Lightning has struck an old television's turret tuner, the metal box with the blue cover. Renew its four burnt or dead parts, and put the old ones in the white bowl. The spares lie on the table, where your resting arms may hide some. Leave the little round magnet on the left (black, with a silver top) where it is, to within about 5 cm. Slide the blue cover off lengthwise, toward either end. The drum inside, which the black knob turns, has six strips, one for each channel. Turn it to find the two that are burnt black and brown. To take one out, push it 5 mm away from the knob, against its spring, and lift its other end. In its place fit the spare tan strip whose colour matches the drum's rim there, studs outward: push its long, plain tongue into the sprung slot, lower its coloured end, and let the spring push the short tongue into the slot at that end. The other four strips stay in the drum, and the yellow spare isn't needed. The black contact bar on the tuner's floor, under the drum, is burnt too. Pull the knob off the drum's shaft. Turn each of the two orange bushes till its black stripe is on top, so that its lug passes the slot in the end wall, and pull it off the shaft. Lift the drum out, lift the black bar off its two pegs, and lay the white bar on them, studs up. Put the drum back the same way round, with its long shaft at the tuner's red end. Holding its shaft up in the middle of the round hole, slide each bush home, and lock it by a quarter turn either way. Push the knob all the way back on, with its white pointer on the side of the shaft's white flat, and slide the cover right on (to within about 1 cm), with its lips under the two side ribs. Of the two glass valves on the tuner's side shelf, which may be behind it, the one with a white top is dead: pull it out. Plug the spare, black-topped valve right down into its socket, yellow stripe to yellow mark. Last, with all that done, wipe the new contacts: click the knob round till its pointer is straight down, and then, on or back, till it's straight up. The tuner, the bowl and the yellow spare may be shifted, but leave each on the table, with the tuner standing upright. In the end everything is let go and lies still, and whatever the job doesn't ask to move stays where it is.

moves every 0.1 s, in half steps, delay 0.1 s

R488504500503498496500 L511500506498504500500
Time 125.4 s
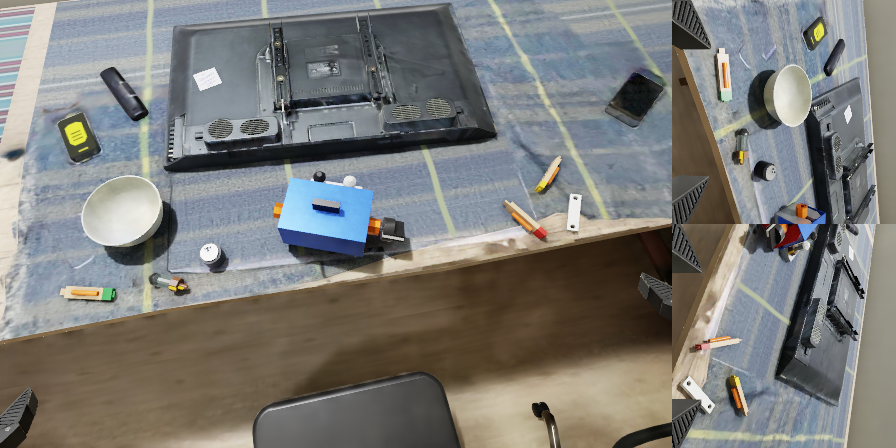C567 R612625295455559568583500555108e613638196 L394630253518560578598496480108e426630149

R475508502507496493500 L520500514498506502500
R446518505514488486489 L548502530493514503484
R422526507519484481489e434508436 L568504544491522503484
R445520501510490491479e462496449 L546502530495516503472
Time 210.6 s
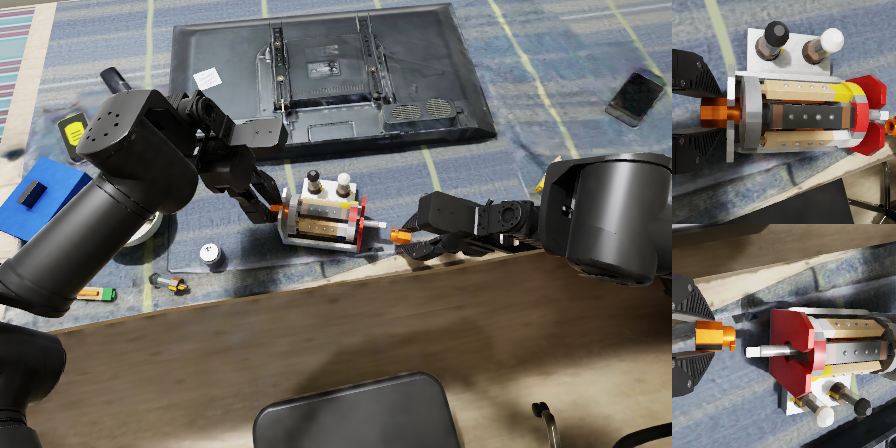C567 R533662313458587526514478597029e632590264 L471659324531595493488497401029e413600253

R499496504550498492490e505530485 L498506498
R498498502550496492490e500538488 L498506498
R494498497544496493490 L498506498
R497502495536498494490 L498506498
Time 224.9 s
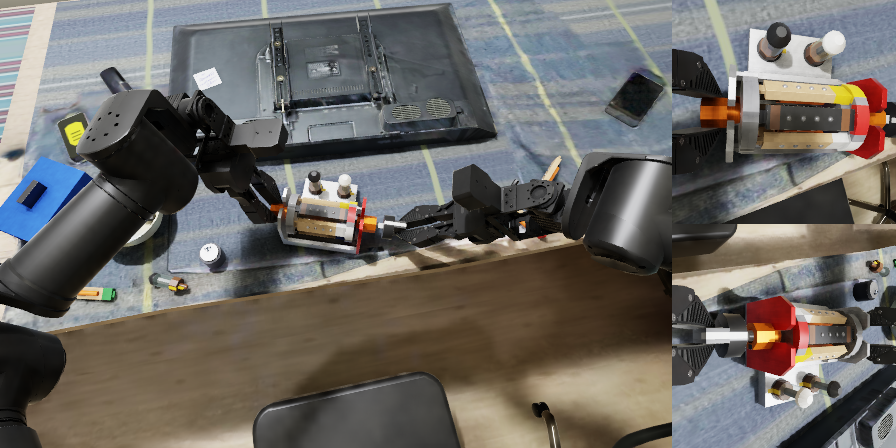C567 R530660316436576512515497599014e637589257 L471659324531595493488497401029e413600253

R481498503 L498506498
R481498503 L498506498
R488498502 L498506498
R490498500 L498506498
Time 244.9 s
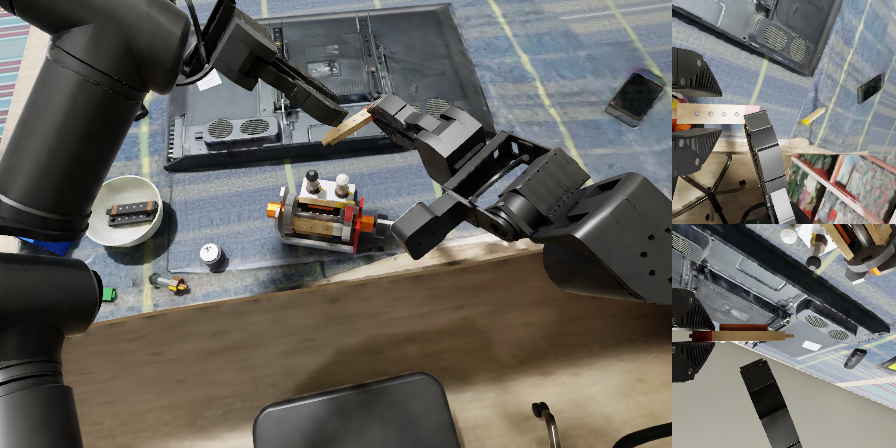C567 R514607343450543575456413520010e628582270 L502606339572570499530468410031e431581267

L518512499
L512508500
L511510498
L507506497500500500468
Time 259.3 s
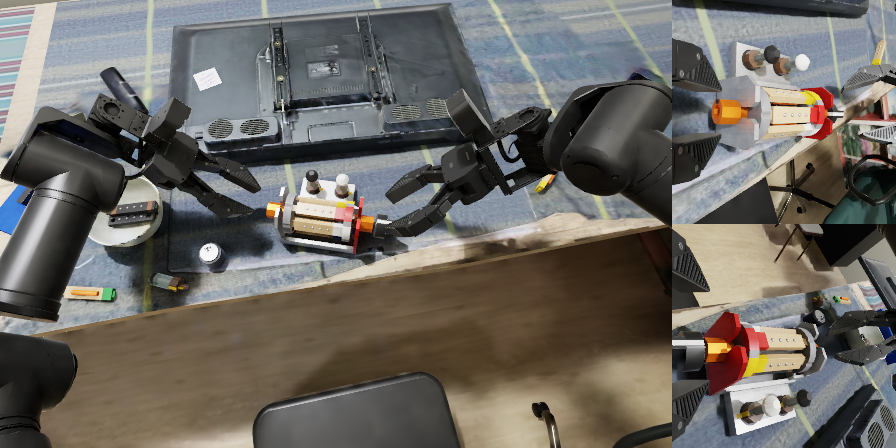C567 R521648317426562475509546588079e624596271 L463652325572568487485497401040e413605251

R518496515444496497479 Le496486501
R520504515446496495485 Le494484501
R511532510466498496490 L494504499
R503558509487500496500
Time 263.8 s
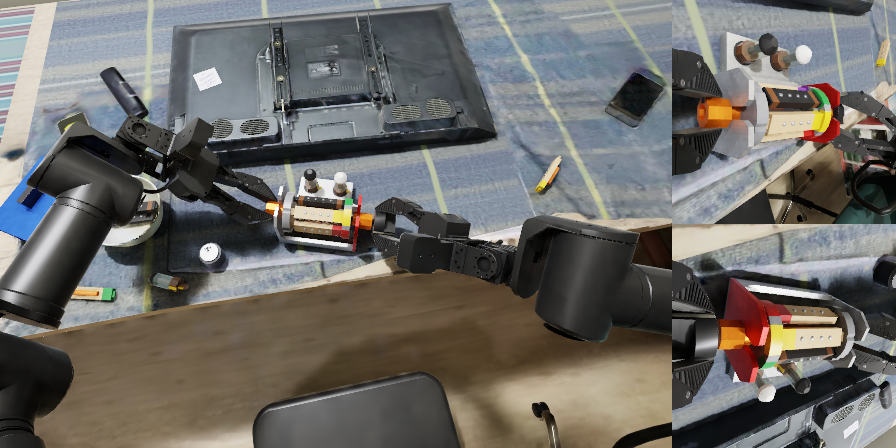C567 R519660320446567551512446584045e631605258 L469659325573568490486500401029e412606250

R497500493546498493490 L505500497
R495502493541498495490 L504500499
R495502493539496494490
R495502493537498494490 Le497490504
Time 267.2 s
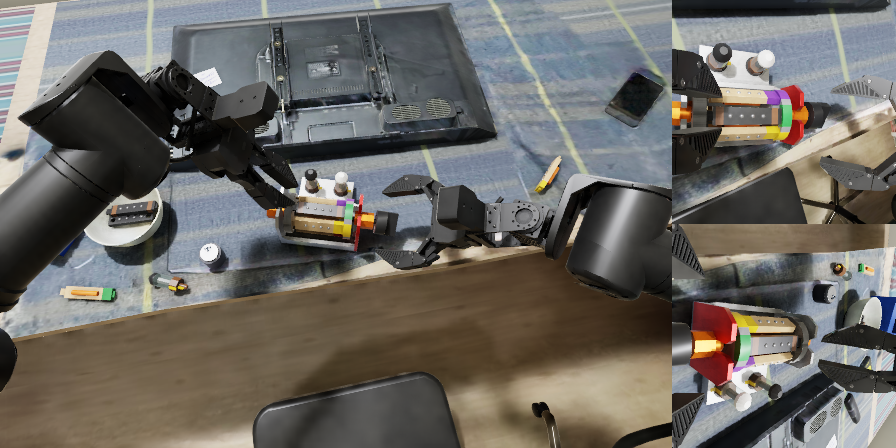C567 R516652316426564520512483598100e636599255 L483642323546589496489501401029e410588254

R491504517476498510500 L550516492505500521500e540498529
R494502513487500506500 L512502498e513508508
R497498508493500503500 L493498505
L495496505
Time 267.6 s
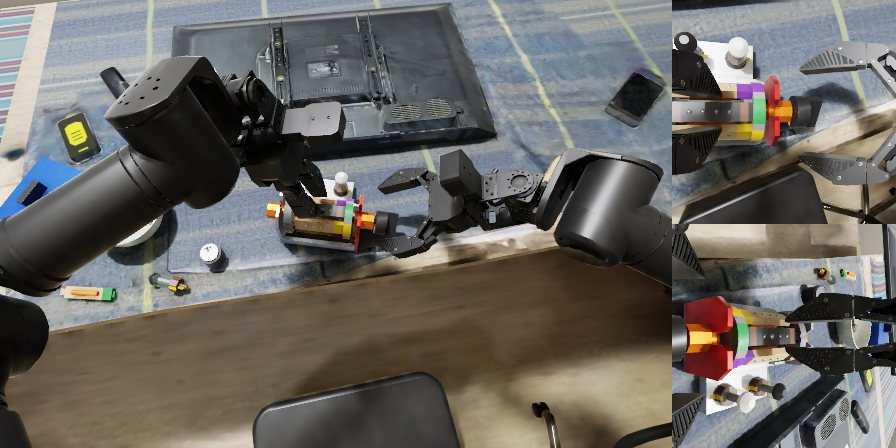C567 R514653319422562509511499599100e632602259 L493644321534594498488502401029e417586259

L495496505
L495496505
L495496505
L495496505
L495496505
L495498503
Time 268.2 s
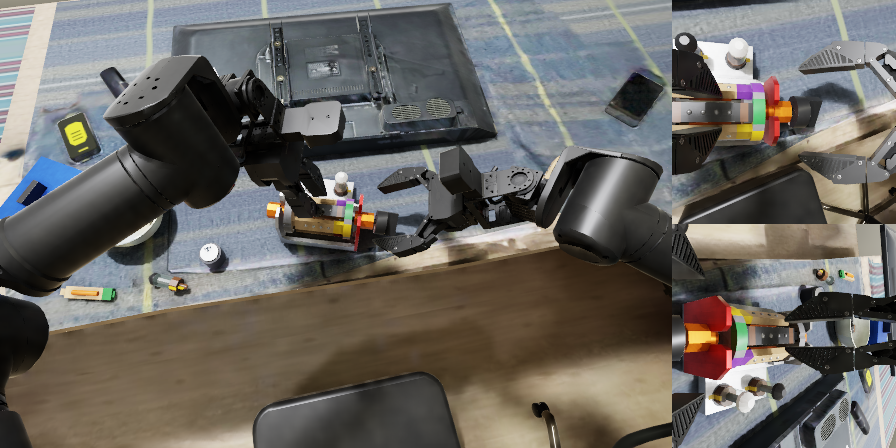C567 R514653319422562509511500599100e632603259 L493644321534594498488503401029e417587259

L496500501
hold
hold
hold
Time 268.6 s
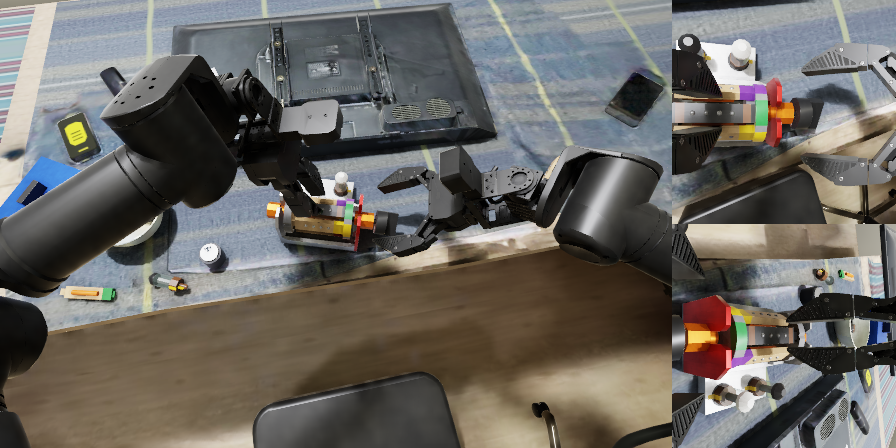C567 R514653319422562509511500599100e632603259 L492644321534594499488503401029e417587259

hold
R490508500 L502514500502500500500
R479518503 L506526499506498501500
R473524504 L505528497
R473524504 L501522494
R475522502 L498518498
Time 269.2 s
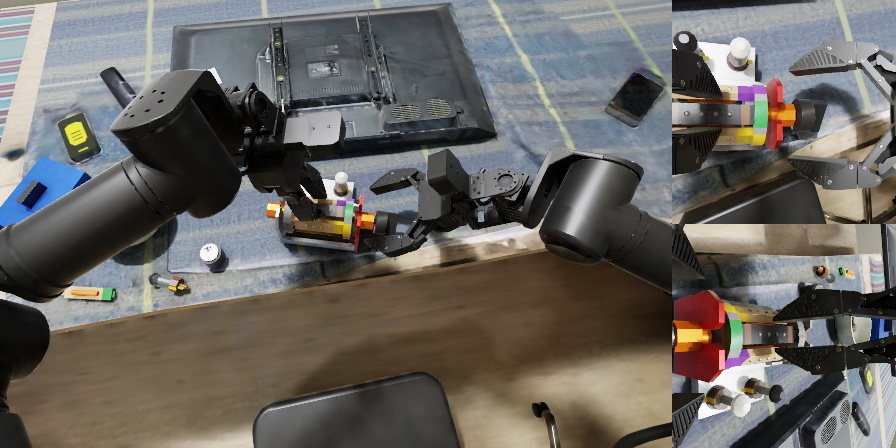C567 R510656320422562509511500599100e629606261 L493648321534594502490505401029e416589258

R475522502500500498500 L500516500
R486514502500500498460 L500510500500502500471
R494504499502498500460 L500506498500500500471
R502504502502500500460 L500502498500500500479
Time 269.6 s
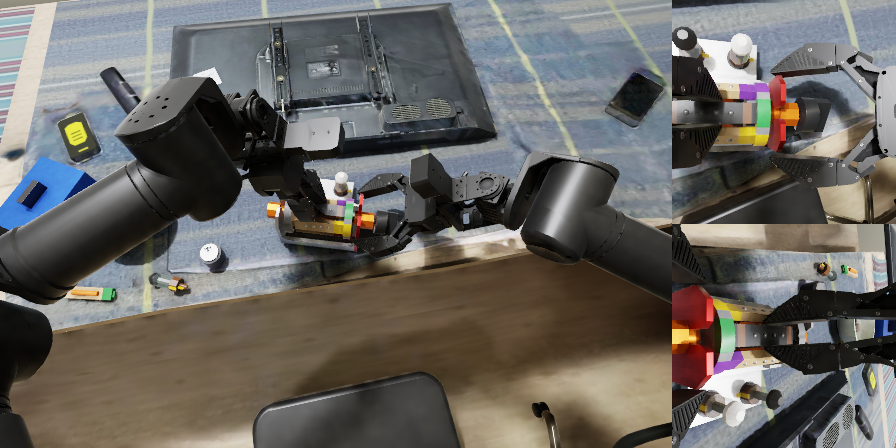C567 R506659320422562509511500599092e626609263 L493650321534594502489506401021e416590258

R500504500500500498460 L500502498498500500479
R502502500500500498460 L500502500498500500479
R502502500500500500460
L498502500
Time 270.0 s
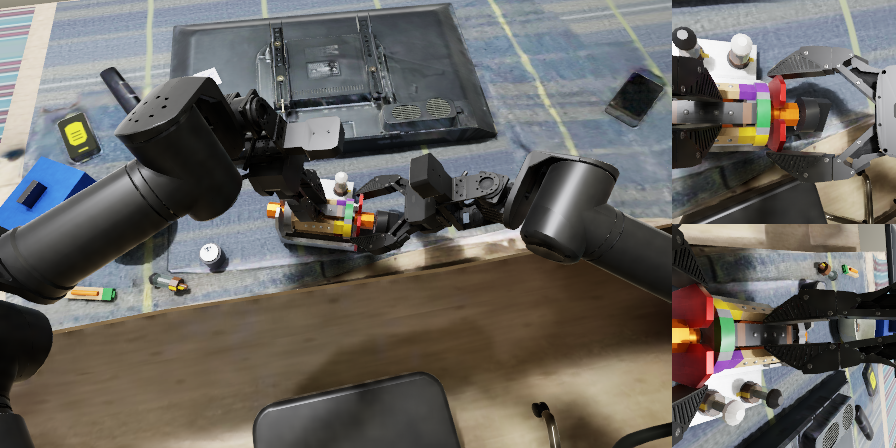C567 R506659320422562509511500599088e625609263 L493650321534594501489505401021e416590258

L494502499
L492502501
L490502500
L488502500
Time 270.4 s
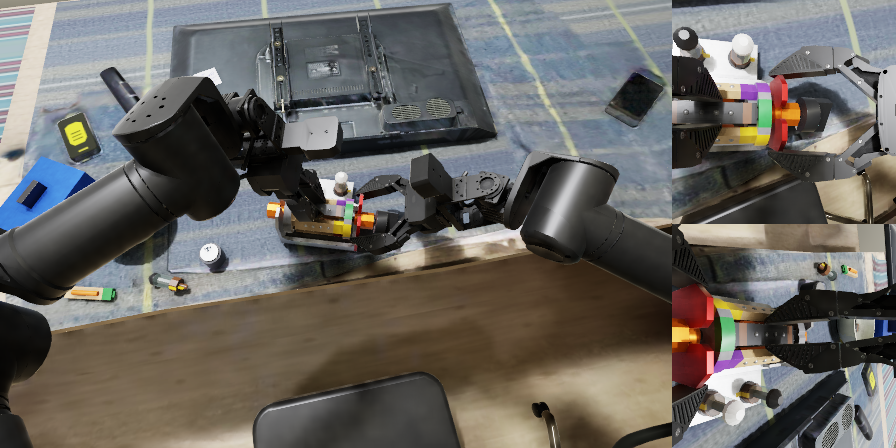C567 R506659320422562509511500599088e626609263 L492650321534594501489505401021e416590258

L488502502
L492502501
L494502501
L496500501499502494490
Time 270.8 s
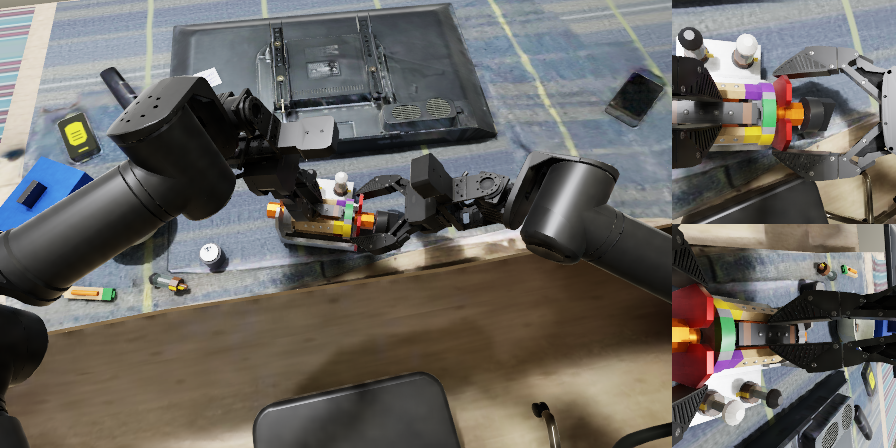C567 R506659320422562509511500599088e626609263 L491650321534594501489505401021e415590257

L496498501498502488490
L493496503498498486490
L496496501499498484490
L496500501500500490490
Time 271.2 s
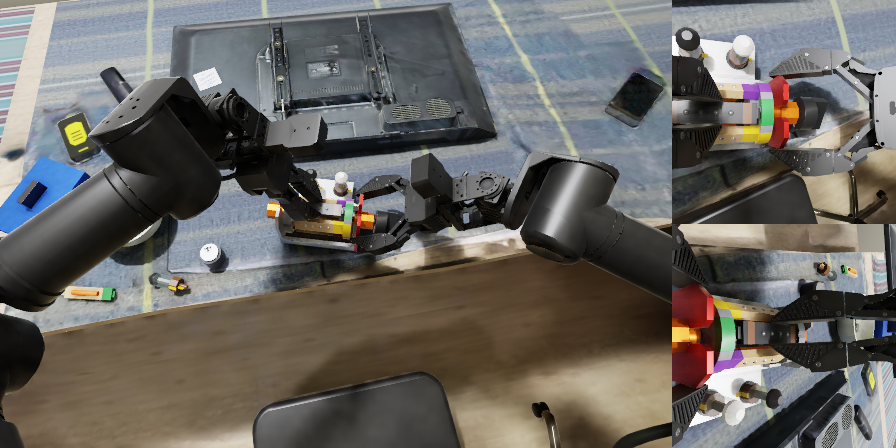C567 R506659320422562509511500599088e626609263 L491649321543591500488506401021e413592256

L494502501
L496504501
L496504501
L496504501
L496504501
L496504501
L496504501
L496504501
L500500500497498493490
L504496501496500487490
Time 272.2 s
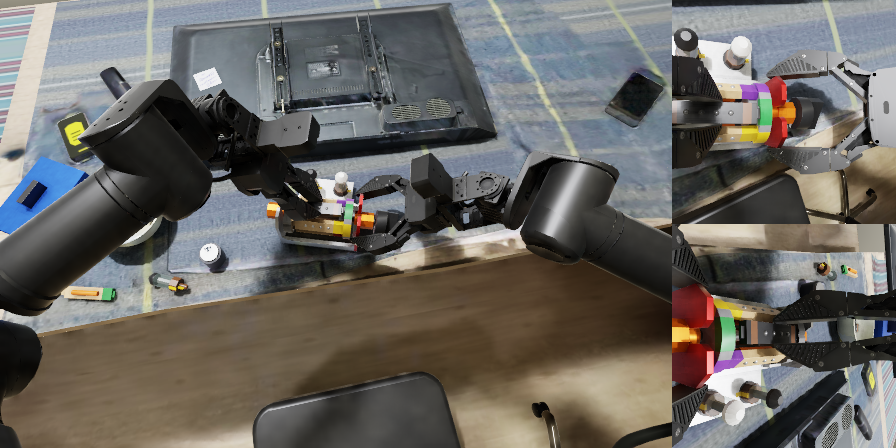C567 R506659320422562509511500599088e626609263 L491648321546589500488506401021e412593254

L510496500497500491490
L514498498
L519498497
L519498495
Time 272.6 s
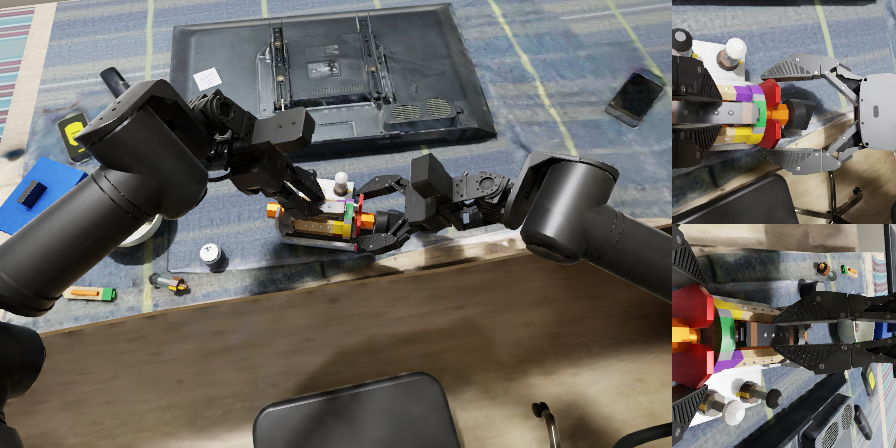C567 R506659320422562509511500599088e626609263 L492648321550587499489505401021e412594254

L515486494
L507476495
L502466498
L498466498
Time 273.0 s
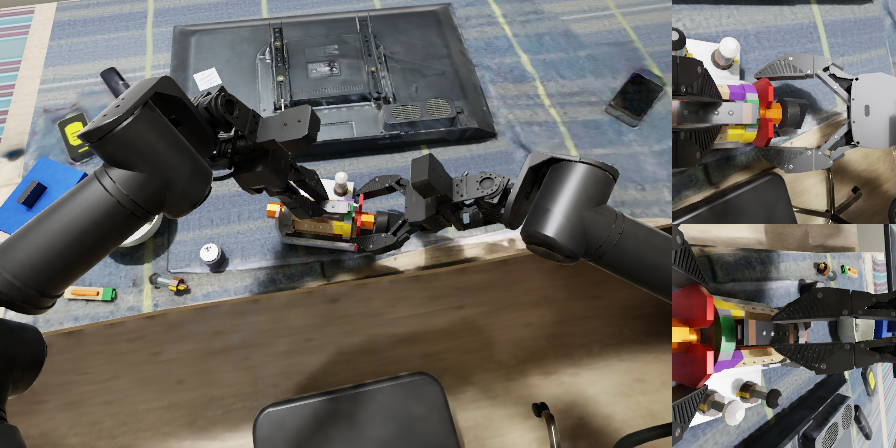C567 R506659320422562509511500599088e626609263 L494646321550587498489504401021e412593254

L474464498502498500490
L449462500502496502490
L433462501501494504490
L429466500501494504490
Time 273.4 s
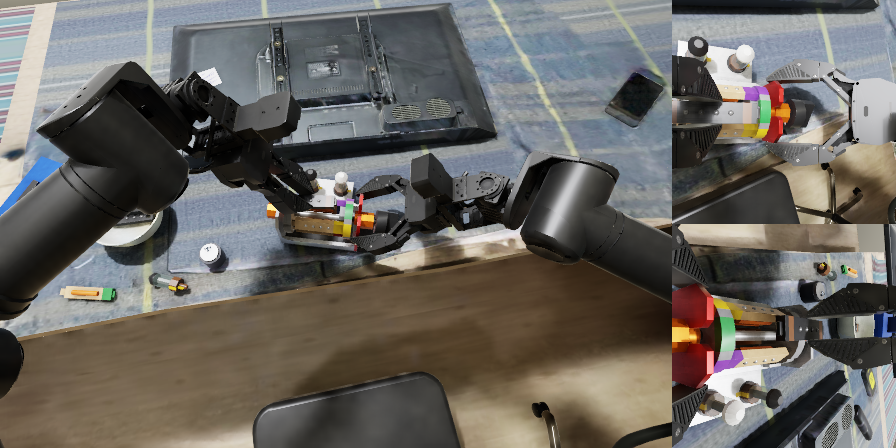C567 R506659320422562509511500599088e626609263 L486639320549587500491504400021e408590252

L409476499503492507490e466500464
L394484500503492507490e462506459
L387492497501490504490
L380496500501490506490
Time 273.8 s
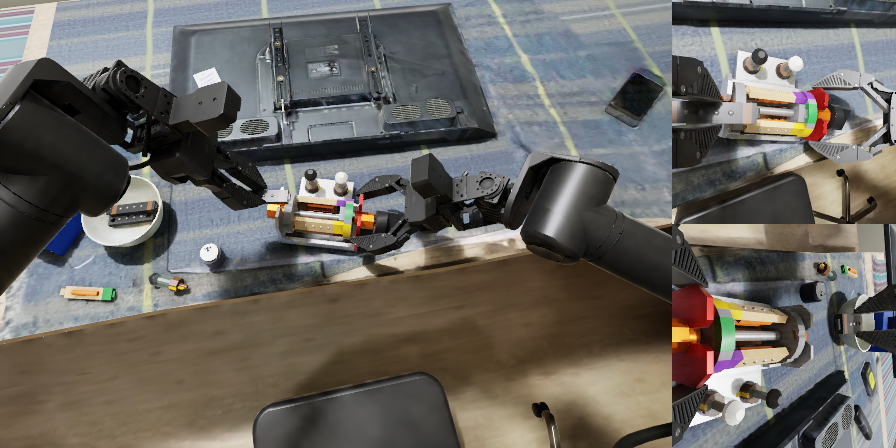C567 R506659320422562509511500599088e626609263 L465636320544590503497505400021e401589244

L376496499501490508490
L376496499501490508490
L376496499501488506490
L376498501501488506490
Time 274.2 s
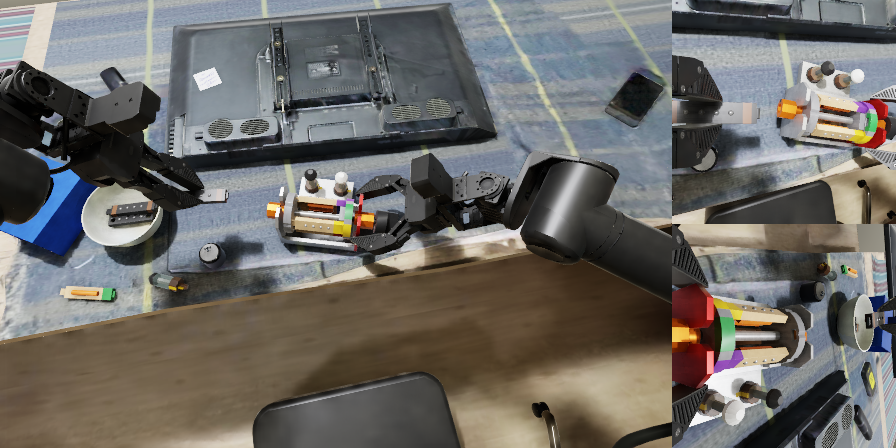C567 R506659320422562509511500599088e626609263 L439636320538592507504506400021e394587235

L380502500501490508490
L384506501501490508490
L401524500501490506490e496512489
L417540500501490504490e497518491
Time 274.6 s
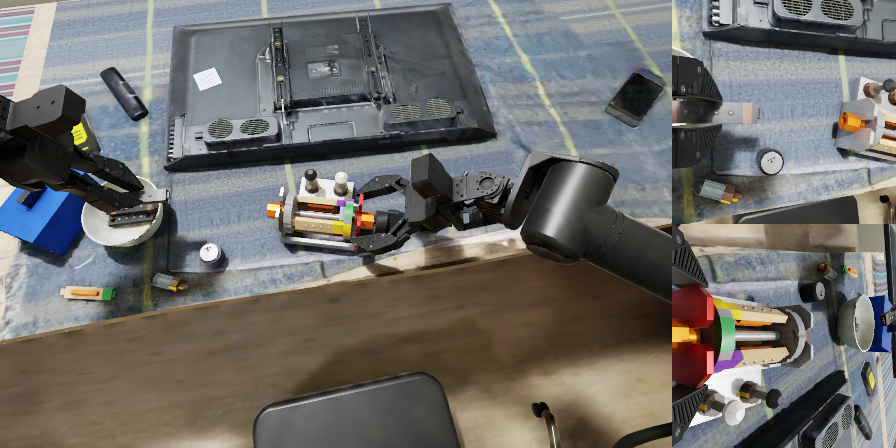C567 R506659320422562509511500599088e626609263 L414637320532594510512507401021e392587231

L439546500500494502490
L447544501499494504490
L465532500
L482520499
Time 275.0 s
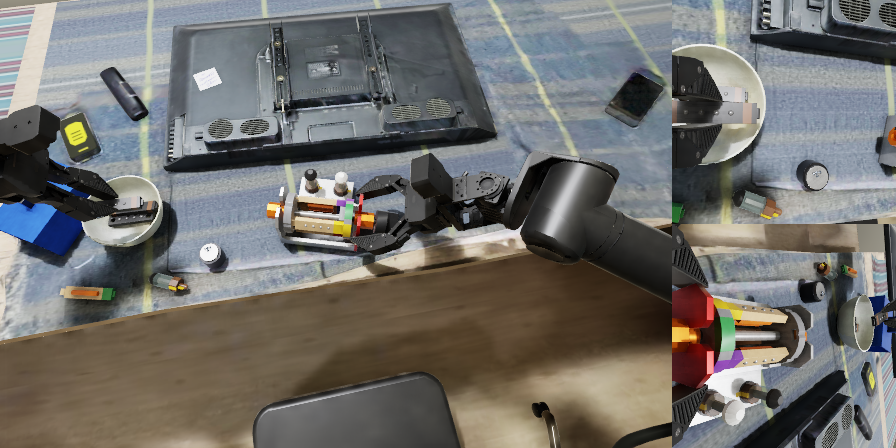C567 R506659320422562509511500599088e626609263 L400646320528595512517507402021e391590230

L496508501
hold
L506498503
L506498503
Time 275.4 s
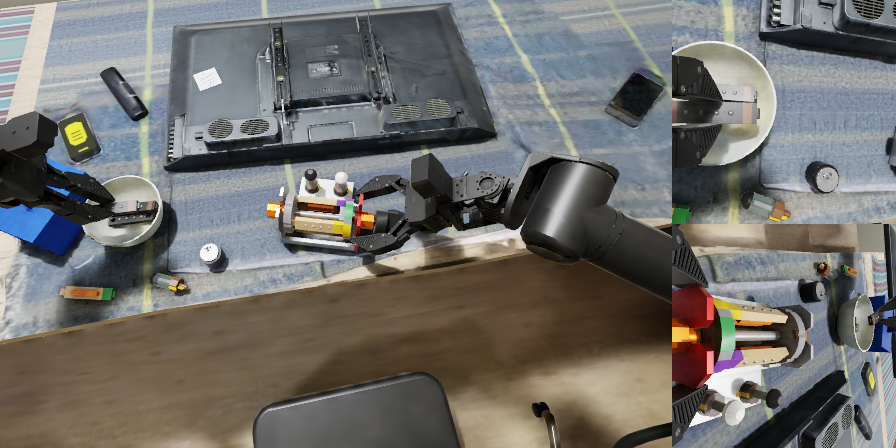C567 R506659320422562509511500599088e626609263 L398648320528595512517507402021e392590230

L506498501
L504498501
L504498501
L504498503
L504498503
L504498501
L506498501
L506498501
L504498501
L504498501
L504498503
L504498503
L504498501
L506498501
